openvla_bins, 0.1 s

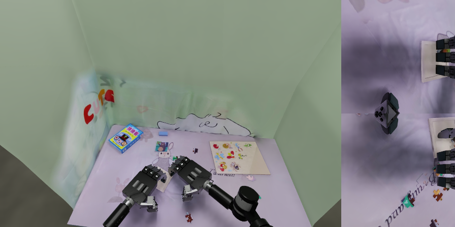R 68 383 831, 8 80 60, 9 59 -80, 114, tips -111 -40 144, -162 -174 127, -135 -193 126, -109 -213 118. L -79 416 801, 3 81 58, -11 -58 81, 114, tips -109 43 144, -159 172 128, -134 194 125, -108 213 120. Base. Camera 885, 1 -71 -71

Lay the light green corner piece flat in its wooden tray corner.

128 128 128 128 128 128 255 128 128 128 128 128 128 128 128 128 128 128 128 127 128 129 129 128 127 255 128 128 128 128 128 128 128 128 128 128 128 128 128 128 128
